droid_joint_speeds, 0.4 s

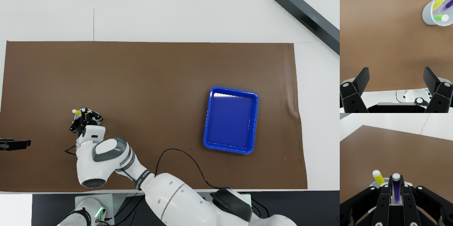R joints 54 47 3 -70 -71 153 89, 524 335 144, 73 39 -56, 43 -90 -8, 16. L joints 23 -28 -10 -132 -5 106 24, 402 515 261, 0 0 -100, -9 -100 0, 86. Camera 442 -23 870, 10 -3 -99, -1 -100 3

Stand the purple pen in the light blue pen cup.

[0.02, -0.01, -0.04, -0.01, 0.03, 0.01, -0.01, 1.00, 0.00, 0.00, 0.00, 0.00, 0.00, 0.00, 0.00, 0.02]
